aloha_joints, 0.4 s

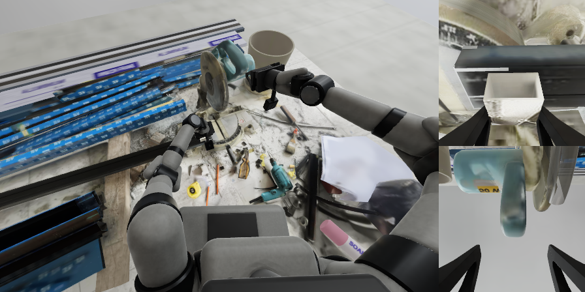R joints -86 51 -74 -99 -83 -14 -15, 583 -77 534, 83 37 -42, -41 91 -1, 64. L joints -32 11 -26 -63 -97 -45 -58, 581 133 134, 30 12 -95, -34 94 1, 42. Camera 57 79 946, 48 -4 -88, -2 -100 3
[-0.565, 0.187, -0.452, -1.101, -1.684, -0.777, -1.020, 0.46, -1.499, 0.889, -1.292, -1.732, -1.446, -0.246, -0.269, 0.71]

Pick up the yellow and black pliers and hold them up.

[-0.568, 0.186, -0.446, -1.095, -1.684, -0.781, -1.010, 0.72, -1.499, 0.889, -1.292, -1.732, -1.446, -0.246, -0.269, 0.72]
